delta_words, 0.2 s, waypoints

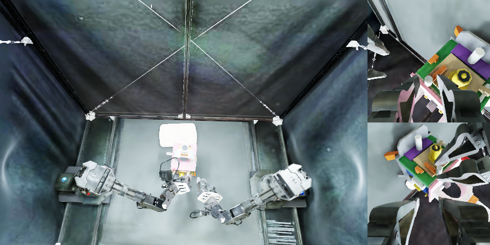R 104 1078 218, -40 43 81, -68 -73 6, 29. L 41 1107 242, 51 48 71, -73 69 6, 24. Camera 1254, 2 90 44, 100 -2 0

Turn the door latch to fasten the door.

R right 0 tipaway 0 close 1 L right 1 up 1 away 2 tipaway 0 open 1
